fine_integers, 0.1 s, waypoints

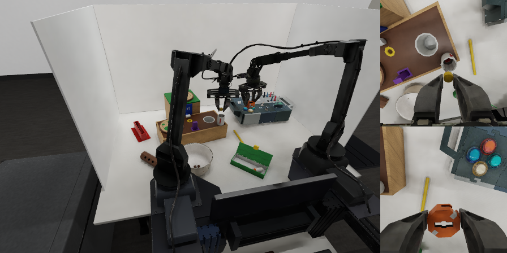R 372 -165 187, 0 0 -100, 22 -98 0, 44. L 341 2 193, 10 -4 -99, -27 -96 2, 16. Camera -402 323 664, 79 -17 -59, -21 -98 0
37177,-16517,18709,-31206,-3456,64,4437,34082,167,19267,30786,-4242,1580,1625

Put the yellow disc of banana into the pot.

37209,-16567,18669,-31195,-3463,117,0,34496,-418,18960,30858,-4233,1593,942
